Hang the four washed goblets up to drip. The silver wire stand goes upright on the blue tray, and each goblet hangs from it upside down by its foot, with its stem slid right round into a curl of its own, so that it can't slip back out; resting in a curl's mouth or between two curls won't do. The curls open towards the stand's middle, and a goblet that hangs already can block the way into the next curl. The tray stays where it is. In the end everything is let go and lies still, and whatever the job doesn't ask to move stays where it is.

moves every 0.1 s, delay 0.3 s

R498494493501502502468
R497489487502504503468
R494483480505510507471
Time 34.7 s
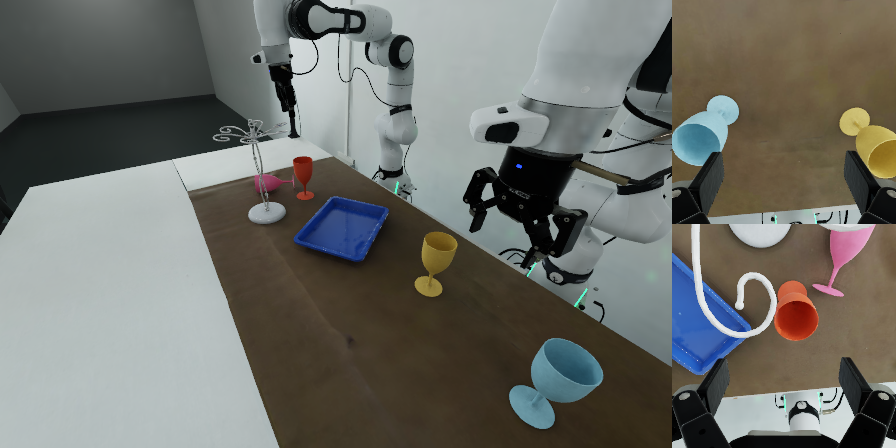C536 R458568512509600503459501591087e552520570 L563572332500600504455497589087e661521395

R491480475508516511487
R488478472509519514500
R487479471509521515500
R485479471509521516500
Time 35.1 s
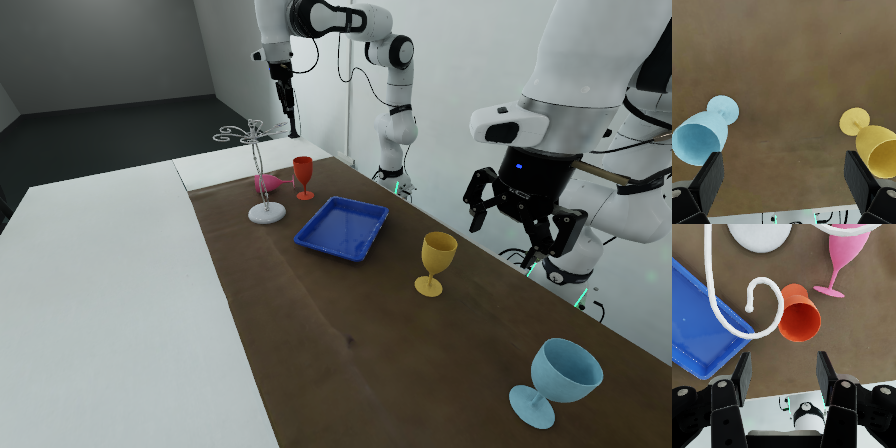C536 R458565510505600504464498593055e551520570 L563572332500600504455497589087e661521395

R483479472508522516500
R482480472507522516500
R481481471506522517500
R480483472505522518500
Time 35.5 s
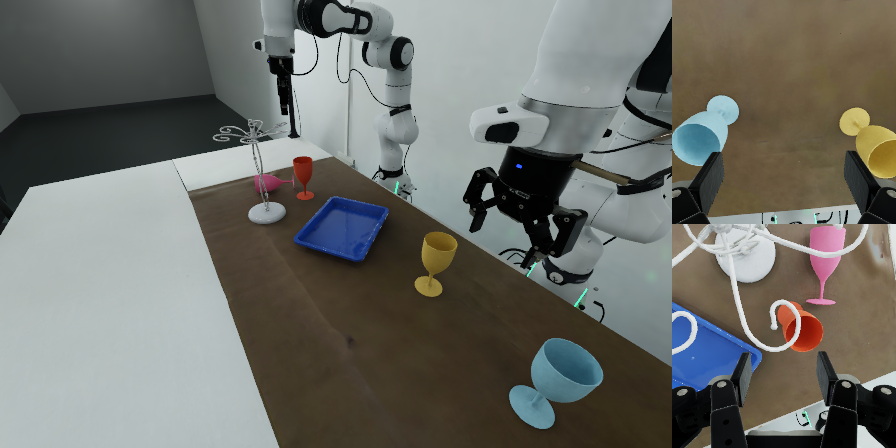C536 R455559500490598514487485598055e549522564 L563572332500600504455497589087e661521395

R480484472505522518500
R480486473504521519500
R480486473503521519500
R480489475501520520500
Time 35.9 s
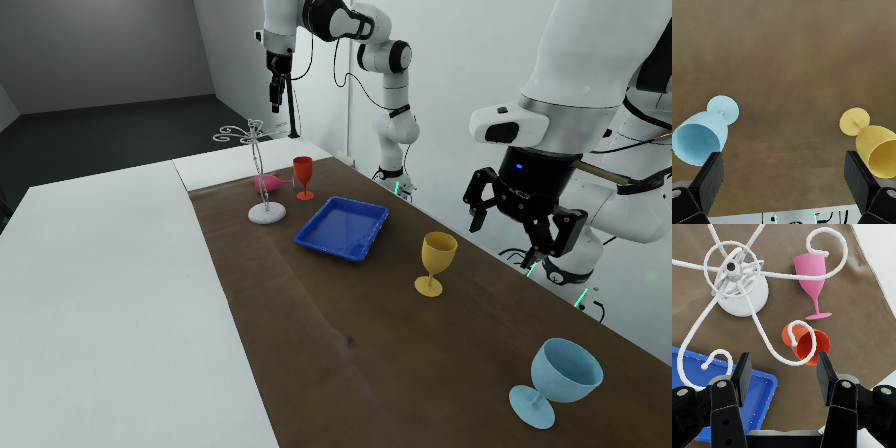C536 R450555492476594523511479597055e545525557 L563572332500600504455497589087e661521395

R480490478501520520500
R480493482500520521500
R480495484499520521500
R485496490499514516500
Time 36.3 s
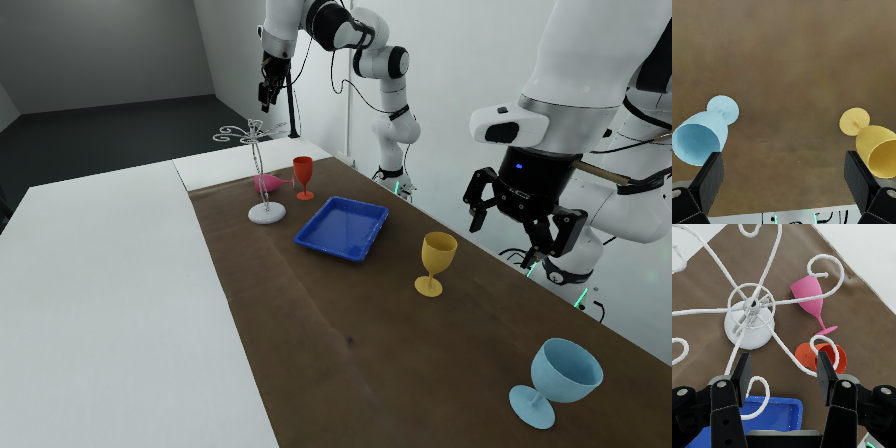C536 R445553485463588531533482593055e542529550 L563572332500600504455497589087e661521395

R485498492499512516500
R484498495499511516500
R485499497499511516500
R488502499499508513500
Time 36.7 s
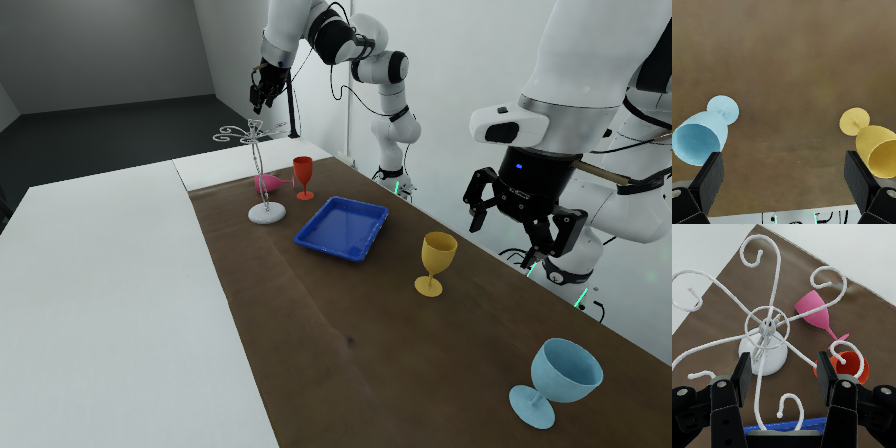C536 R442554481455581537550488586055e541532545 L563572332500600504455497589087e661521395

R490504501499506510500
R492505504500504508500
R492504506500504507500
R494503506500503507500
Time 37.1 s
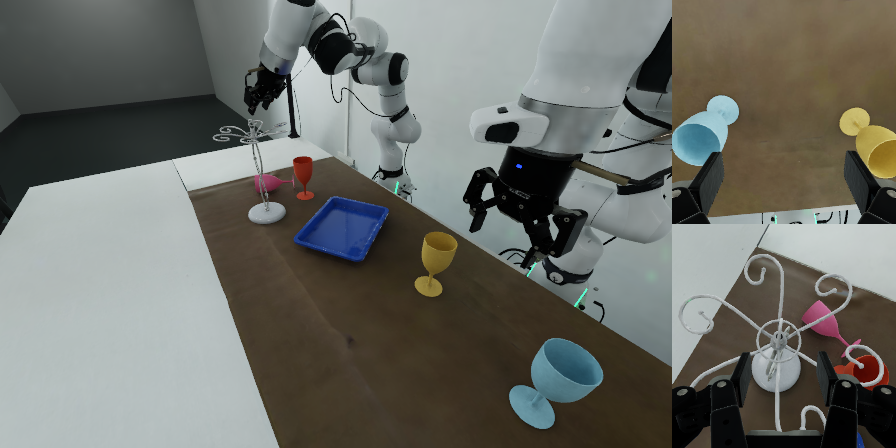C536 R439555480450577540557495582055e541533544 L563572332500600504455497589087e661521395

R496500505500502506500
R498497505501502505500
R500495506501501504500
R501494505501501504500
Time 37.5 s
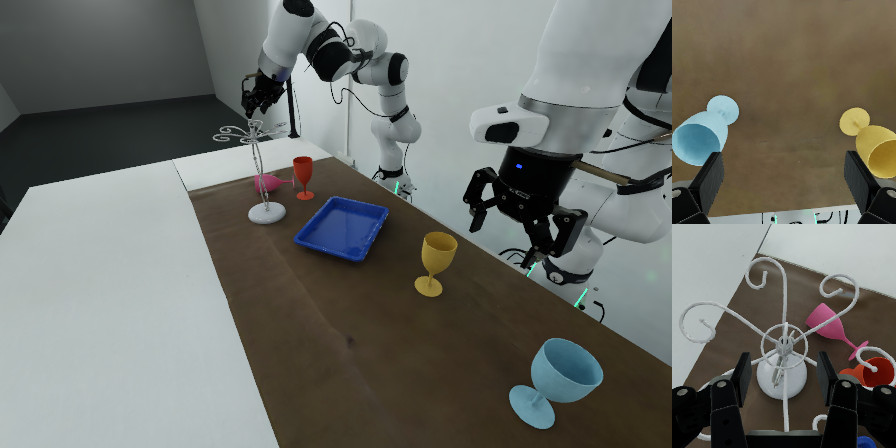C536 R436558480448575541560498580055e540533544 L563572332500600504455497589087e661521395

R501494505500501504500
R501495504
R502496504
R502498504
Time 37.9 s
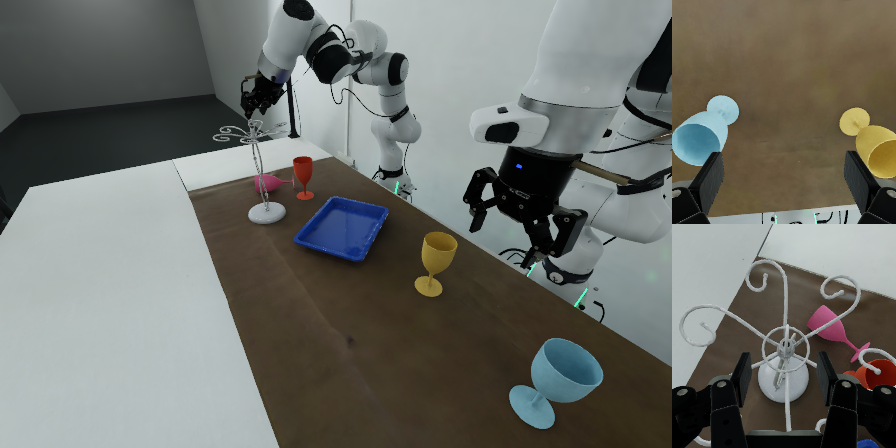C536 R436557480447574541561499579055e541533544 L563572332500600504455497589087e661521395

R501499502
hold
hold
R499501498
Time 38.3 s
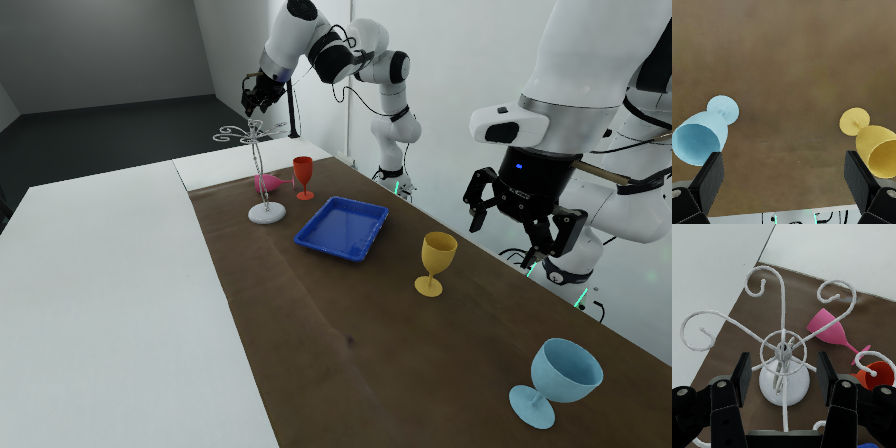C536 R436556481446573541561501579055e542531546 L563572332500600504455497589087e661521395

R499501498
R499500498
R499500498
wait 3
R493508503
R488514507
R488515507
R488518509
R489517509
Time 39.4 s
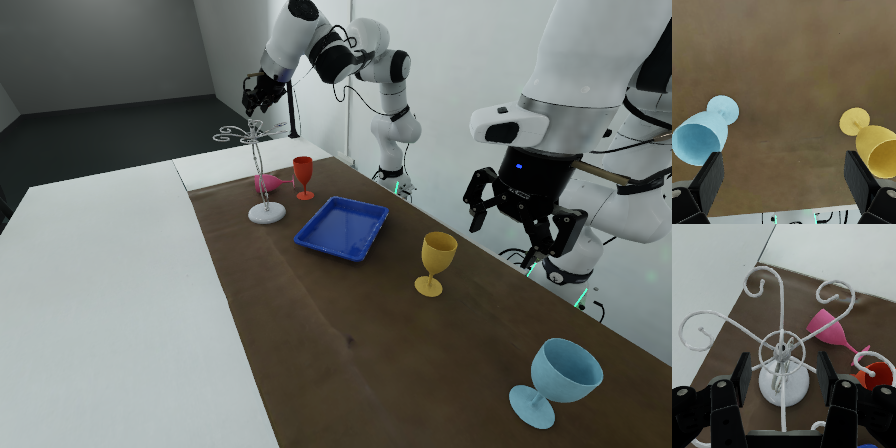C536 R435557482445573541561501579055e542531546 L563572332500600504455497589087e661521395

R491515509
R492513509
R494511508
R496509507
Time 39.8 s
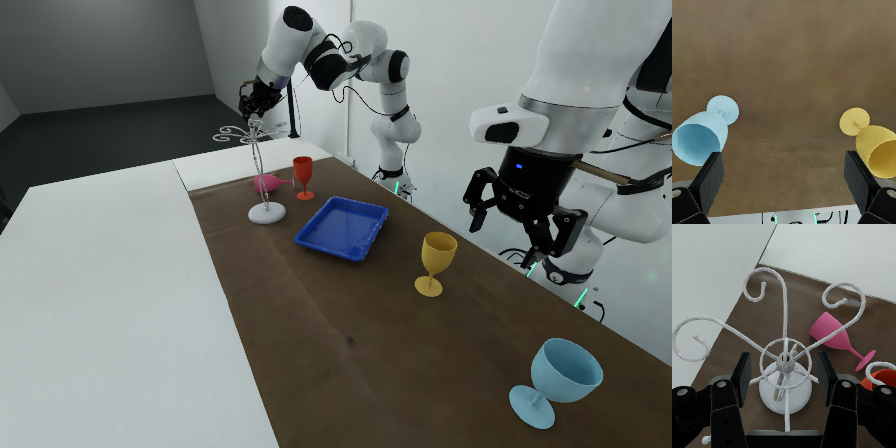C536 R432562484445572542561501579055e542531547 L563572332500600504455497589087e661521395

R497508507
R497508507
R497508507
R498506507
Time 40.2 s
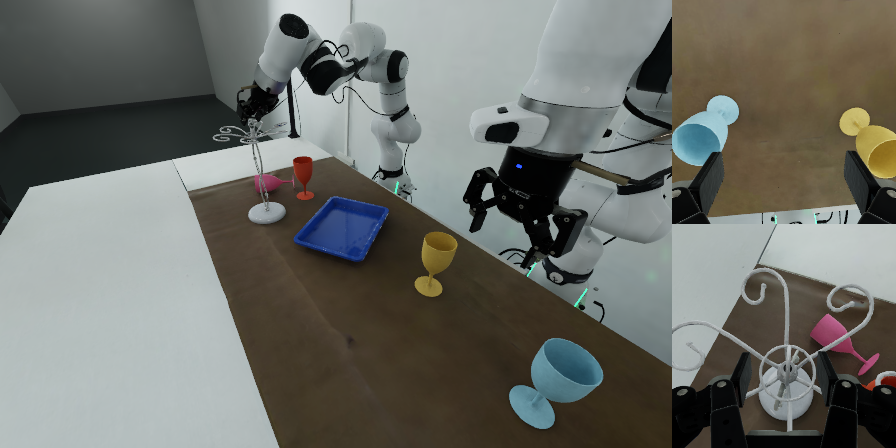C536 R429564485445572542561500579055e541531548 L563572332500600504455497589087e661521395

R500504506
R501502505
R502501504
R502501504
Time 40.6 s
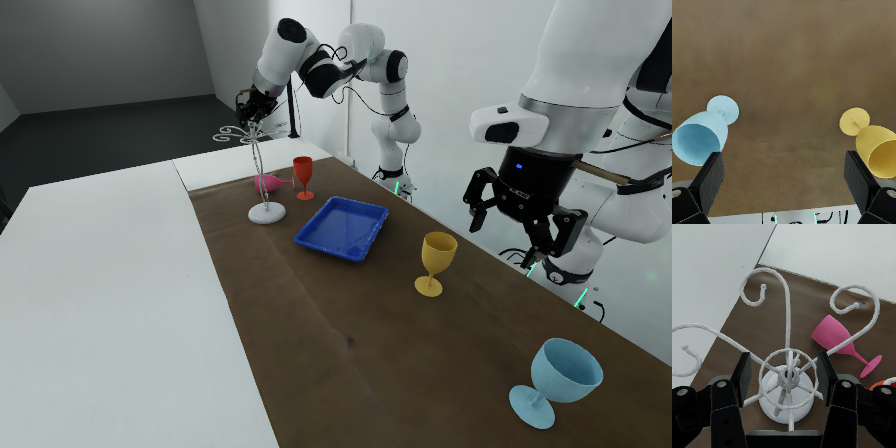C536 R428566486445572542561500579055e541531548 L563572332500600504455497589087e661521395

R503501504
R503501503
R503501502500500499460
R503501500500500498460
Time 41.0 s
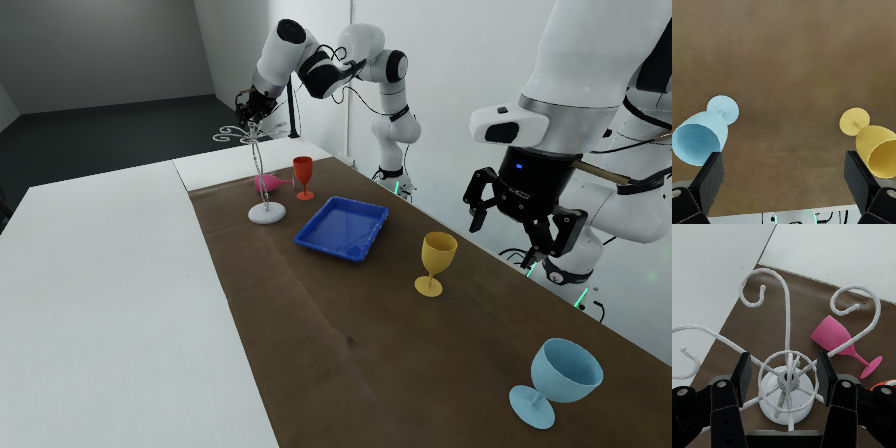C536 R428566486445572542561500579055e541531548 L563572332500600504455497589087e661521395

R503501498499500498460
R502502498499500499462
R501501499500500499477
R500500499500500499488
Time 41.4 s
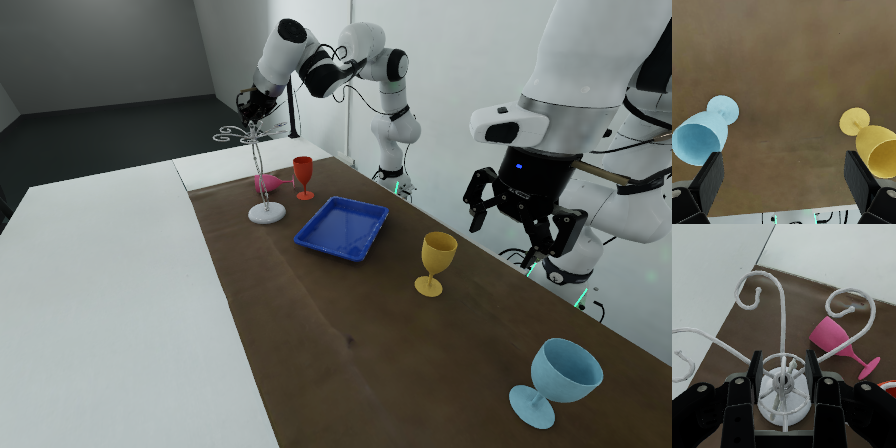C536 R428566487445572542561500579022e541530549 L563572332500600504455497589087e661521395

R500500500500500499495
R500500500500500499495
R500500500500500499495
hold
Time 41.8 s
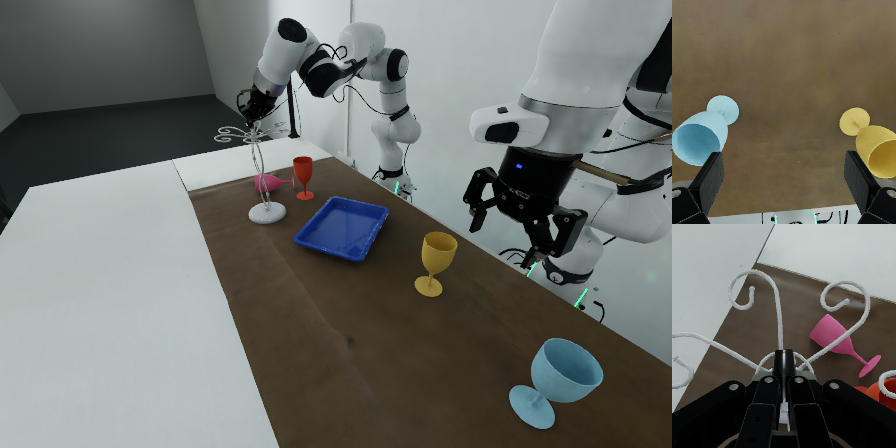C536 R429566487446573542561501579004e541530549 L563572332500600504455497589087e661521395

hold
hold
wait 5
R500492499
R500485499
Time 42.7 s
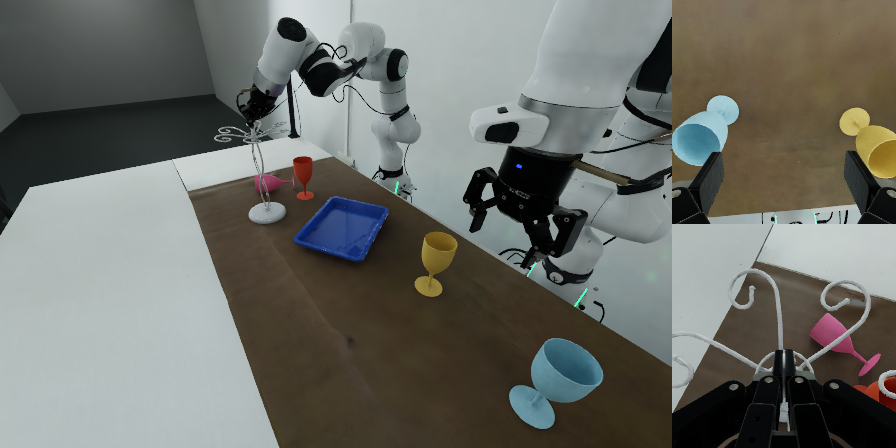C536 R429566487446573541561501579004e541530549 L563572332500600504455497589087e661521395

R499477499500498500495
R497470498500497501495
R496468497500494503495
R496468496500492503495
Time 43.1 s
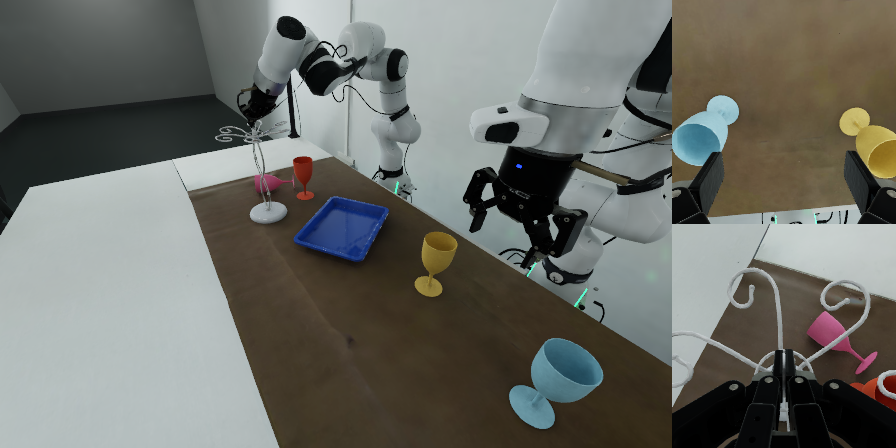C536 R430566487448574542561499579004e541530549 L563572332500600504455497589087e661521395

R502470495500489503495
R506469495500486504495
R515467492499483504495
R523468492499481504495
